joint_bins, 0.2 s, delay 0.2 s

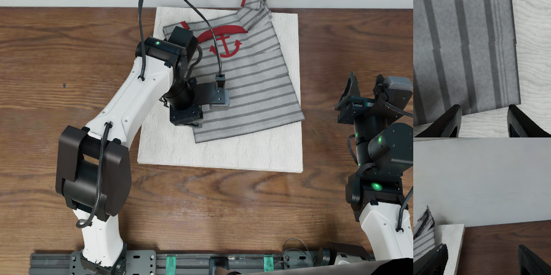R joints -7 59 27 29 -4 5, 363 -287 283, 100 -7 -5, -7 -99 -8, 55. L joints -22 115 97 -72 21 64, 336 56 136, -12 -33 -93, -99 -7 15, 36. Camera 23 38 904, 33 -1 -95, 0 -100 1

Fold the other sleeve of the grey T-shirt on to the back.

128 128 128 128 128 128 156 126 125 121 134 128 123 99
